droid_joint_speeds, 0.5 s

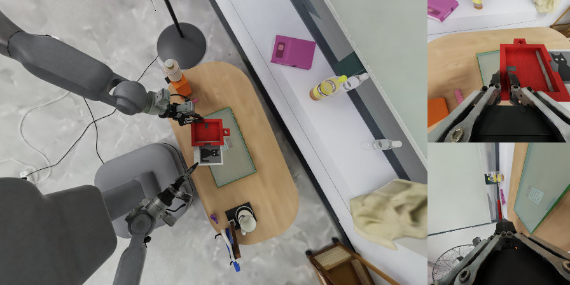R joints -77 60 -27 102 106 34 -13, 326 35 204, 87 43 -23, -20 -11 -97, 3. L joints 53 -25 23 -112 -69 13 -20, 416 205 180, 61 -33 -72, -32 -94 15, 14. Camera 411 54 841, 2 6 -100, 93 -37 0

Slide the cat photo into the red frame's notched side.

[-0.03, 0.22, 0.10, -0.11, -0.18, -0.09, 0.10, 1.00, 0.00, 0.00, 0.00, 0.00, 0.00, 0.00, 0.00, 1.00]
